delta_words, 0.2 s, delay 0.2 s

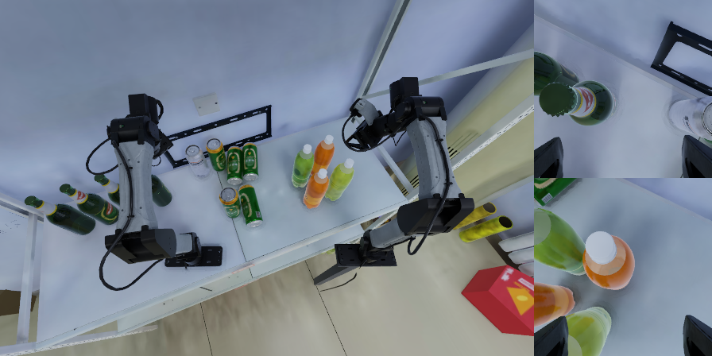R 283 628 494, -44 83 35, 64 2 77, 72. L -361 622 422, -42 85 33, 65 3 76, 72. Camera 929, 0 88 47, 100 0 0

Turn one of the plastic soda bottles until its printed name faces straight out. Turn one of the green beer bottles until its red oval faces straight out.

R left 44 up 1 away 5 tipaway 1 ccw 18 tipleft 4 open 1 L left 25 near 15 ccw 20 tipleft 2 close 1
